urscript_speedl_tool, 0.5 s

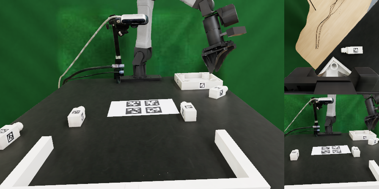R 281 182 842, 25 93 -27, -75 1 -66, 40. Camera 251, -1 31 95, 100 3 0

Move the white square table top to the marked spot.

speedl(in_tool([-0.002, 0.036, -0.001, 0.31, 0.30, -0.57]), a=5)
rq_move(117)
